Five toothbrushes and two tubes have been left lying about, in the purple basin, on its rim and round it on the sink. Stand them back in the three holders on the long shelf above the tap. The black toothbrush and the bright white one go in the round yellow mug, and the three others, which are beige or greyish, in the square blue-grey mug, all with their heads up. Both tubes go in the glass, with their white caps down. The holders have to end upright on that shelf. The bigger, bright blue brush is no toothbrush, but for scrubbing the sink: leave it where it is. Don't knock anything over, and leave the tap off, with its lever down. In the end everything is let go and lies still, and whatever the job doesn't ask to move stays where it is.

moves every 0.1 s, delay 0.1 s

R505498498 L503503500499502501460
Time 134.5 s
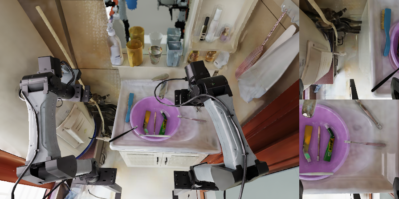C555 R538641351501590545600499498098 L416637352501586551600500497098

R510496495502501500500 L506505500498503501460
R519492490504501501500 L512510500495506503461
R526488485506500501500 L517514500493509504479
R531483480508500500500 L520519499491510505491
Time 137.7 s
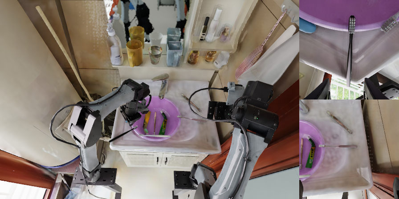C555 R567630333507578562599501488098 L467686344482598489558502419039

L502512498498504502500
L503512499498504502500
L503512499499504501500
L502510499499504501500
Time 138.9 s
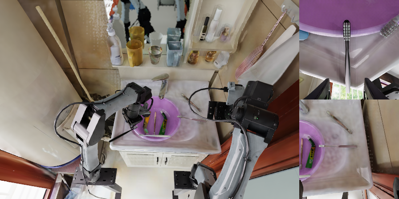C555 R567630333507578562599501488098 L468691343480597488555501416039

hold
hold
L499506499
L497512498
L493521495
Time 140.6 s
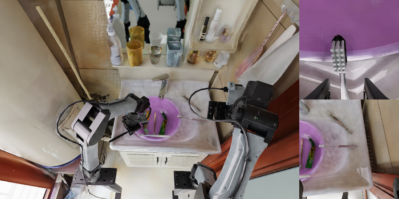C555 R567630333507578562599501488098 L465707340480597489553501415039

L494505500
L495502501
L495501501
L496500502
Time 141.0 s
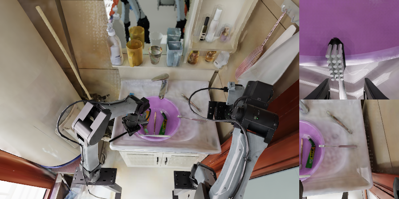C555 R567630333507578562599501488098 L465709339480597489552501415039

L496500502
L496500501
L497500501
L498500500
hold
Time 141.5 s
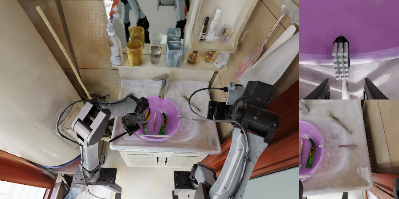C555 R567630333507578562599501488098 L464709340480597488553501415039

hold
hold
L500500500500499500469
L500500500500499500469
L500500500500499500487
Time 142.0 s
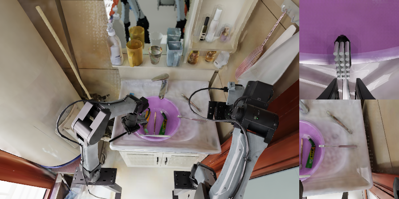C555 R567630333507578562599501488098 L464709340480597488553501416016

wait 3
L500495500
L500490500
L501480501501500500490
L502470502501500499490
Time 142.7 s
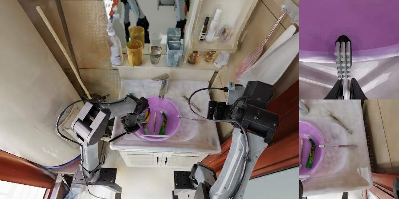C555 R567630333507578562599501488098 L463708339478597486554500416011

L506456511506499496490
L509446517511499493491
L509435524518497490491
L507430528521496489491
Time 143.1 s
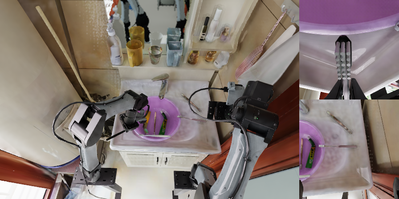C555 R567630333507578562599501488098 L462701339477596485554500416010

L505427530524495488491
L503426530525494488491
L502427528526494488491
L501427527526494488491
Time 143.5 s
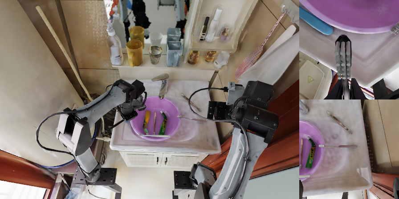C555 R567630333507578562599501488098 L464679348490599508559512420010

L499427525525494488491
L498427523525493488491
L497427521525493487491
L497426519525493487491
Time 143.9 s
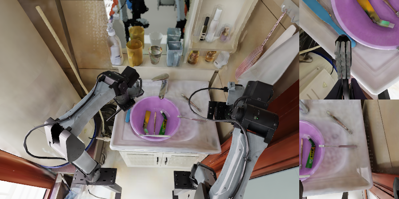C555 R567630333507578562599501488098 L464660355501595531566523428010

L497425519526493487491
L497424519526492487491
L496424517526492486491
L495423516526492486491
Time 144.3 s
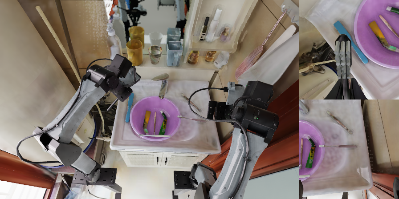C555 R567630333507578562599501488098 L464641362509585552573530439010

L495423514526492486491
L495422513525491486491
L494423512525491485491
L494425513525490485491
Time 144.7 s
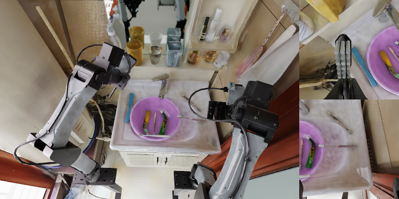C555 R567630333507578562599501488098 L464621368514568572581533452010

L494431513523490485491
L495432514522490485491
L497437517521490485491
L498441519521490485491
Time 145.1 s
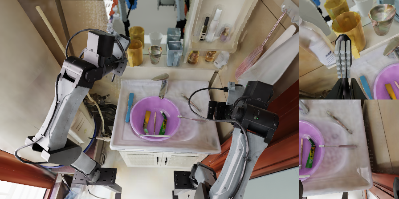C555 R567630333507578562599501488098 L464601374516545588590530468010

L499446522520490485491
L499448524519490485491
L501457528517490485491
L502466531516490486491
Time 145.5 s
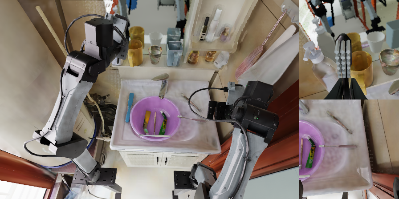C555 R567630333507578562599501488098 L466588382514526596595522480010

L501476526512492488491
L501482527511492489491
L501482527511493489491
L500484523510494490491
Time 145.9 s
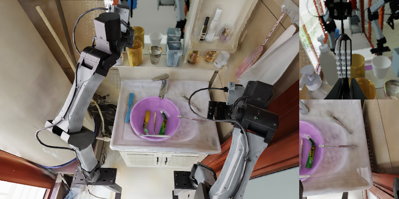C555 R567630333507578562599501488098 L470583396507509599599512492010

L500488520508495491491
L499488516508496492491
L499486512508496492491
L498487509507497493491
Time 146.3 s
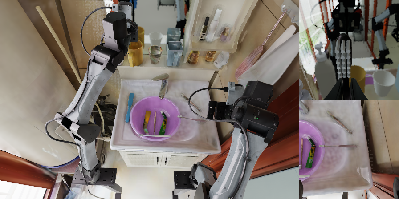C555 R567630333507578562599501488098 L472584405503502600600505497010

L497488504505498495491
L497488503505498496491
L497486502505498496491
L498487503505498496491
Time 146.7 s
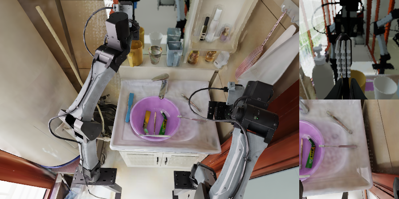C555 R567630333507578562599501488098 L472584409501499600600502499010

L498488504505498496491
L498487503505498495491
L497486502506498495491
L497484499505499496491
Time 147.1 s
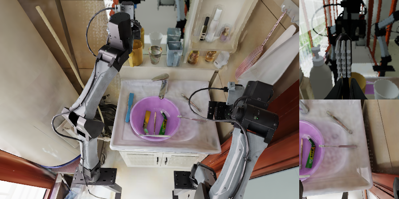C555 R567630333507578562599501488098 L473585412499498600600500501010

L496485497504499497491
L496487496503499498491
L497488495503500498491
L497487495503500498491
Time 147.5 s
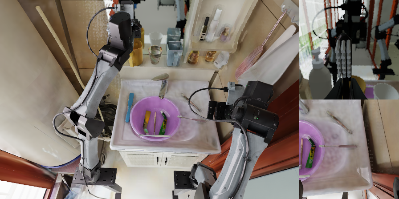C555 R567630333507578562599501488098 L473585413499496600600498501010

L497488495503500498491
L497488495503500498491
L498490496
L498491496
L498494497
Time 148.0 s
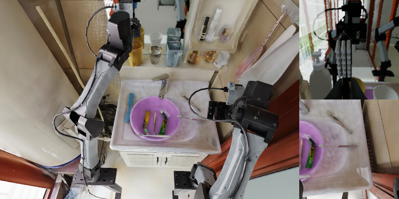C555 R567630333507578562599501488098 L472583412498494600600497501010

L499498498
L499499499
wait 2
L499505499498500500491
L499510499496500500491
L499521502492499500491
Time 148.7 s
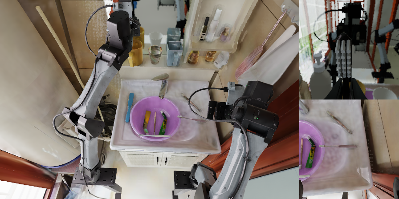C555 R567630333507578562599501488098 L472582412498494600600496502010

L499532504488499500491
L499539508487499500491
L499544513486499500491
L500538513489499500491
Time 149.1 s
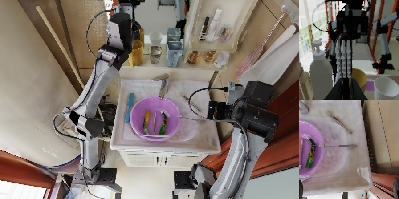C555 R567630333507578562599501488098 L472588412498502600600496502010

L502540515489500500491
L505546516488500501491
L506547517488501502491
L508546517488501502491
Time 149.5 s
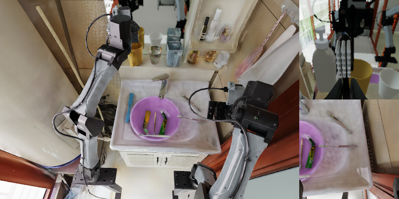C555 R567630333507578562599501488098 L469595414495511599600495506010

L508543515488501501491
L508538513490502501491
L507527511493502500491
L505521508495502500491
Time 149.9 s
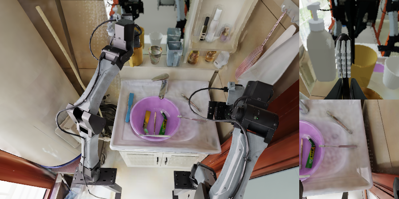C555 R567630333507578562599501488098 L470604417494520598600497507010

L505522508494502501491
L506524508494502501491
L507526509493502501491
L507526509493502501491
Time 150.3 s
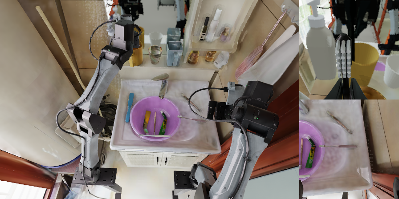C555 R567630333507578562599501488098 L469606418494522597600496507010

L507526509493502501491
L506519507495502501491
L505513505497502500491
L505510504
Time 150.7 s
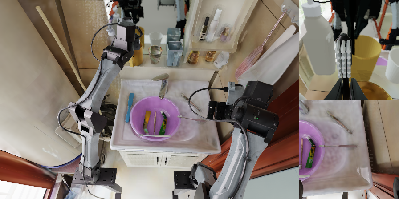C555 R567630333507578562599501488098 L470610419494526596600497507010

L505510504497502500491
L505510504497502500491
L505510504
L504509504
L503507503
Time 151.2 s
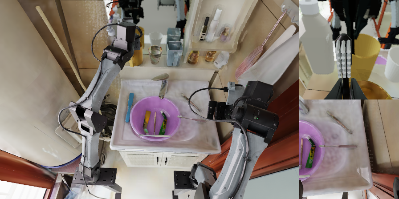C555 R567630333507578562599501488098 L470611419495527596600497507010

L502503502
hold
hold
hold
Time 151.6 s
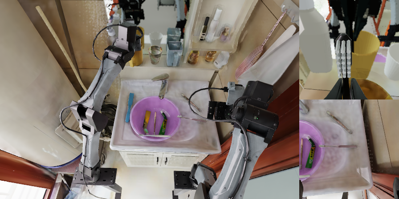C555 R567630333507578562599501488098 L471613420496529596600497506010

hold
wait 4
R500502502499499500460 L500501500500500501523
R499504503498497499460 L500501500500500501523
R498507506496494498461 L500498494500500501516
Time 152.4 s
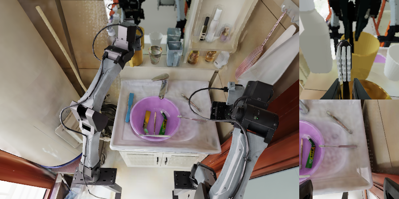C555 R567630333507578562599501488068 L471612420496528596600497506024

R497511508495491496479 L500496489
R495516512493485494491 L501491479
R494520515491482493500 L501485468
R493522517490480492500 L497477456
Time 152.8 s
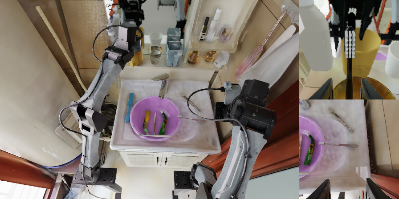C555 R566632334505580560600499493039 L471614420495530595600498506032

R492522517491480492500 L495472448501500499500
R494518513492483493500 L493476454500499499500
R494517511493483493500 L486488458496499500500
R494516511494483493500 L481501461493500501500
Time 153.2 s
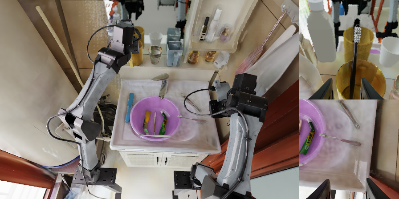C555 R563640341499586551599493513039 L469607406497531595600498504032

R493518512493482493500 L478507460490501501500
R495514509494486494500 L485502470494502500500
R495514509494486494500 L482502472494502498500
R494515510494485494500 L477510471491502499500
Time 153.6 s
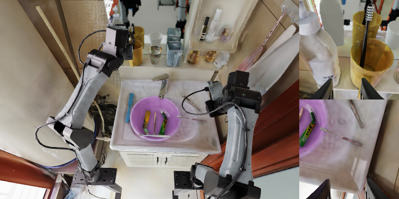C555 R561644344497589545596490527039 L463608396496540592600500504032

R493519512493484494500 L472516468489502500500
R494516508494487495500 L481509476493502499500
R494515508494487495500 L481509475493503499500
R494516509494485494500 L479515473490504500500
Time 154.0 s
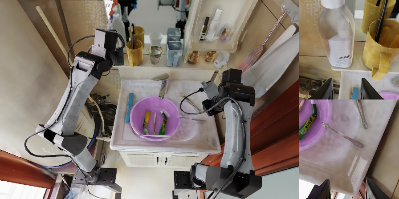C555 R559649347496592540592487538039 L455611388496549587600501504032

R493519512493483494500 L473520469488504500500
R494516508494486495500 L483512477492504500500
R494516508495486495500 L484513476492505500500
R493517509494485495500 L481518474490505501500
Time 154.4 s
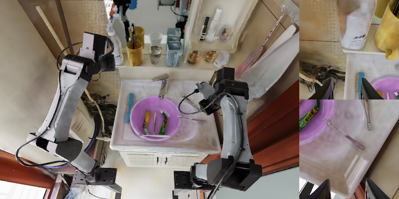C555 R557653350496594534586486550039 L447616381497559581600500504032

R492521510493483494500 L475523470488505502500
R494517508494487495500 L484514476493505501500
R494516507494486495500 L485515476493506501500
R494517508494485495500 L482520473490506501500
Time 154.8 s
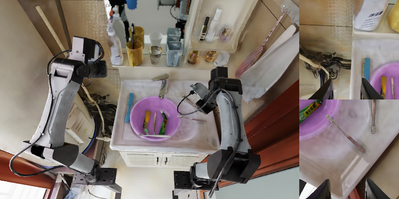C555 R555658353496596529579486559039 L439621375497567575600500504032

R492521511493483494500 L477525469487505502500
R494516508494486495500 L487517477492505502500
R493518507494485495500 L488517477492506501500
R493520509493483494500 L484521474490506501500
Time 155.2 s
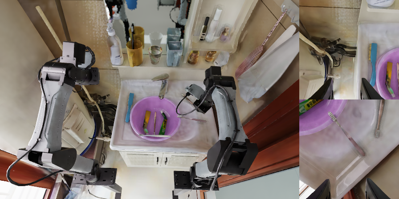C555 R553664356497597522570486570039 L431626368497575566600501503032

R492522509493483494500 L481522473490505501500
R491527511491480493500 L482521473491506501500
R491530512491477492500 L482523471490506501500
R490535513489475491500 L484522472490506501500
